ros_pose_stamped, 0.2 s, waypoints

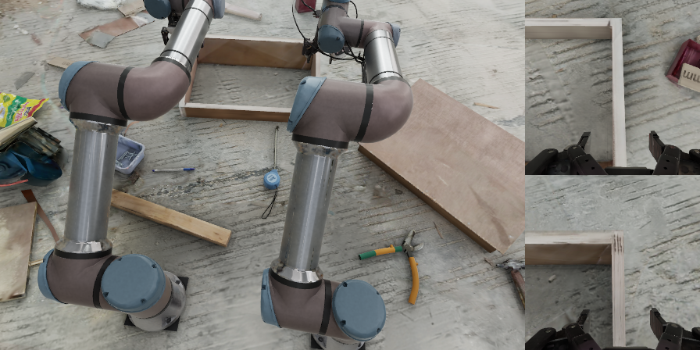R 875 -158 128, 24 2 -97, 5 -100 0, 76. L 846 339 126, 0 0 -100, -5 100 0, 75. Camera -141 -34 920, 53 4 -85, 11 -99 3
right_pose: {position: {x: 0.8750, y: -0.1578, z: 0.1283}, orientation: {x: -0.992, y: -0.027, z: -0.120, w: 0.005}}
right_gripper: {position: 0.0759}
left_pose: {position: {x: 0.8463, y: 0.3388, z: 0.1259}, orientation: {x: 0.027, y: -1.000, z: -0.001, w: 0.001}}
left_gripper: {position: 0.0753}

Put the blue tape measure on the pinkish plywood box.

right_pose: {position: {x: 0.8757, y: -0.1578, z: 0.1320}, orientation: {x: -0.992, y: -0.026, z: -0.121, w: 0.005}}
right_gripper: {position: 0.0762}
left_pose: {position: {x: 0.8472, y: 0.3388, z: 0.1334}, orientation: {x: 0.027, y: -1.000, z: -0.001, w: -0.002}}
left_gripper: {position: 0.0762}
